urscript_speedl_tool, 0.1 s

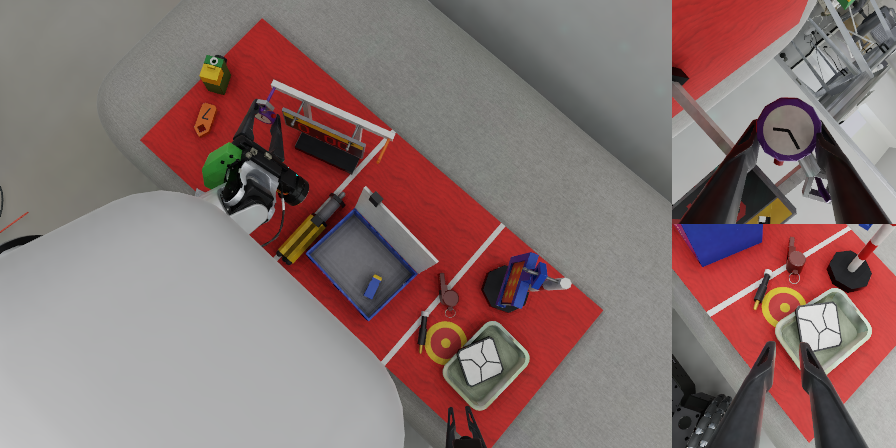R 158 680 -139, 2 63 78, 98 -18 12, 18. L -102 690 261, 6 38 92, -67 -67 32, 36. Camera 795, 0 99 15, 100 0 0

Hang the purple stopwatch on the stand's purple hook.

speedl(in_tool([0.000, 0.000, 0.000, 0.00, 0.00, 0.00]), a=5) # right
rq_move(136) # right
speedl(in_tool([-0.005, 0.000, 0.024, 0.00, 0.00, 0.00]), a=5) # left
rq_move(255) # left
